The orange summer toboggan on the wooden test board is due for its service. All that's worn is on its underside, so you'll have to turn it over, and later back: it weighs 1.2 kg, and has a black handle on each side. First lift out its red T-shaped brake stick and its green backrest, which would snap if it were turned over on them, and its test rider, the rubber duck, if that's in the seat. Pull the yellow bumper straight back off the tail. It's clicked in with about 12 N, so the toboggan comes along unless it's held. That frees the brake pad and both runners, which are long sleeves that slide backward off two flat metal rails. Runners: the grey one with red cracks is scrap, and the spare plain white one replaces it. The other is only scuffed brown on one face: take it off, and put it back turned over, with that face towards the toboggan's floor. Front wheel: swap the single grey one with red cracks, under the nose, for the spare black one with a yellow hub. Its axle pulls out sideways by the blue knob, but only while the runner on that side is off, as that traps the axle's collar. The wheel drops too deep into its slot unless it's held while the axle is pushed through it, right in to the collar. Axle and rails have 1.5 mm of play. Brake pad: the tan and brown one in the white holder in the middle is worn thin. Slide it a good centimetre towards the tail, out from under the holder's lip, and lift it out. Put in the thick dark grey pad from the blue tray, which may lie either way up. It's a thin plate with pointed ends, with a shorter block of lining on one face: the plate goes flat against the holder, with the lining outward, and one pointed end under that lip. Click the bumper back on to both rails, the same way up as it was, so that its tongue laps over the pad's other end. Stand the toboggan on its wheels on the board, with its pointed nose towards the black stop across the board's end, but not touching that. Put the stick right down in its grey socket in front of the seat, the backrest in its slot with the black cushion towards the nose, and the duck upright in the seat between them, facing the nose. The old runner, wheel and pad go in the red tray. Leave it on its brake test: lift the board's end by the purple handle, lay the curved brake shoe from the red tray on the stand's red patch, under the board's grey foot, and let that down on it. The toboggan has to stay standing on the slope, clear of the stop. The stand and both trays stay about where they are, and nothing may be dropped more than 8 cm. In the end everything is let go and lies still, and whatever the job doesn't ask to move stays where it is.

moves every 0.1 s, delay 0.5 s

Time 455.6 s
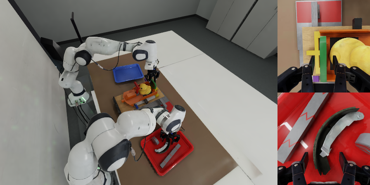C553 R557737302490594466404501530066e471615276 L534688413512597479409502458042e405624433

L497496500
L497497500
L496486502
L494474505
L493462509
L494454514
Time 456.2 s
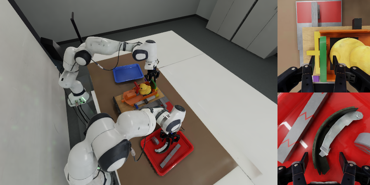C553 R556737302490594467405500530066e470615276 L534687413512597479409502458042e405624433

L494462526500500500516
L494475537500500501516
L496489531500500501514
L496497534
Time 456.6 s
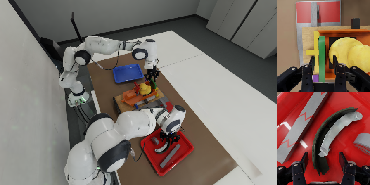C553 R556737302490594467405500530066e470615276 L532683414512597479409502459042e404623433

L496499535
L493500540
L494499531
L492506532500500502500
